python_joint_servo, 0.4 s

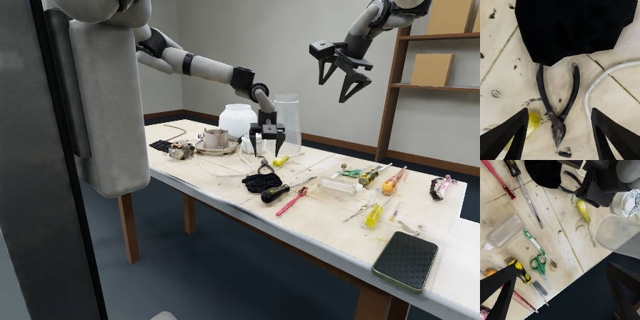R joints -49 57 -37 -84 -11 -59 -71, 475 -209 272, 6 42 -91, 37 84 41, 89. L joints -45 17 -67 -84 -39 10 -77, 446 -26 65, 0 0 -100, -68 74 1, 61. Camera -205 -538 337, 68 65 -34, 69 -72 0
right.servo_j([-0.861, 0.988, -0.639, -1.464, -0.197, -1.036, -1.231])
right.gripper.move(0.089)
left.servo_j([-0.789, 0.296, -1.162, -1.472, -0.686, 0.170, -1.340])
left.gripper.move(0.061)

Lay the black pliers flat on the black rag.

right.gripper.move(0.090)
left.servo_j([-0.779, 0.284, -1.167, -1.460, -0.699, 0.163, -1.329])
left.gripper.move(0.062)
